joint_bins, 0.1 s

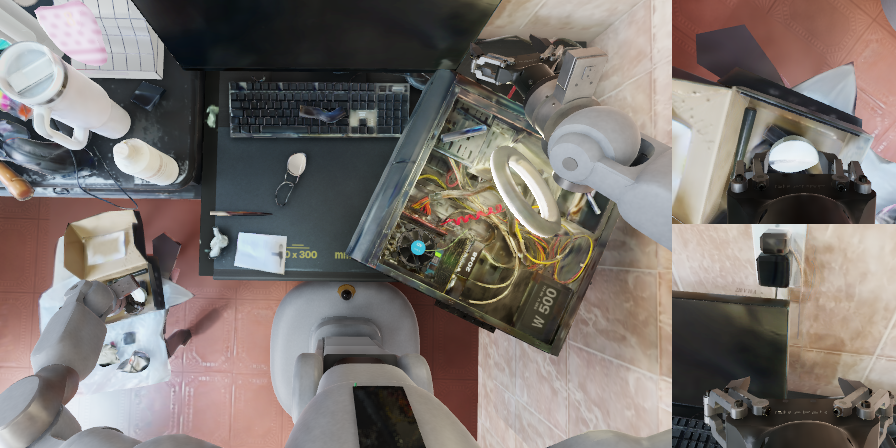R joints -121 -45 67 106 128 -3 29, 657 -221 312, 80 12 -59, 16 -99 1, 102. L joints 73 -30 18 -47 -9 6 32, 134 648 -264, -6 8 -100, -82 -58 0, 59. Camera 295 74 971, 5 -2 -100, 2 -100 2

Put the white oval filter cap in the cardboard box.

128 128 128 128 128 128 128 255 127 127 128 128 128 128 129 143
